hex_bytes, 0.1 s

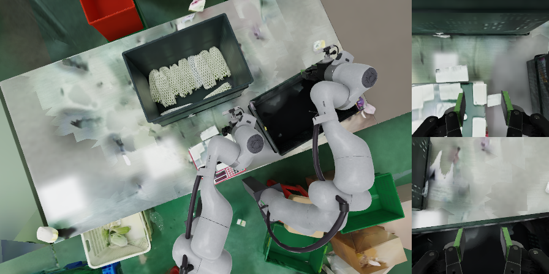R 524 969 409, -18 87 47, 91 -3 41, 55. L 128 1011 125, -15 93 33, 91 0 41, 55. Camera 1355, -1 100 6, 100 1 0

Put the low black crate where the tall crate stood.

7DA84E7EF8087F47F75EE7BA87980E80C7F67FC5EF
